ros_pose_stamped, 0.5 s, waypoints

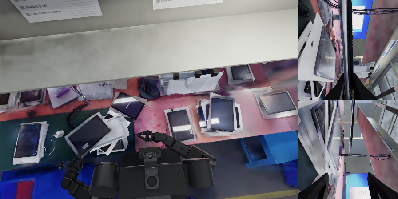R 241 68 146, 19 98 0, 0 0 100, 59. L 143 462 176, 93 -37 0, 0 -1 100, 12. Camera 65 -3 1262, 37 -2 -93, -8 -100 -1
right_pose: {position: {x: 0.2411, y: 0.0684, z: 0.1461}, orientation: {x: 0.068, y: 0.703, z: 0.704, w: 0.070}}
right_gripper: {position: 0.0591}
left_pose: {position: {x: 0.1428, y: 0.4615, z: 0.1758}, orientation: {x: 0.586, y: 0.397, z: 0.399, w: 0.583}}
left_gripper: {position: 0.0121}

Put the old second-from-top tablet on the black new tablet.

right_pose: {position: {x: 0.2409, y: 0.0682, z: 0.1464}, orientation: {x: 0.075, y: 0.705, z: 0.702, w: 0.073}}
right_gripper: {position: 0.0604}
left_pose: {position: {x: 0.1651, y: 0.3691, z: 0.1411}, orientation: {x: 0.590, y: 0.393, z: 0.390, w: 0.588}}
left_gripper: {position: 0.0000}
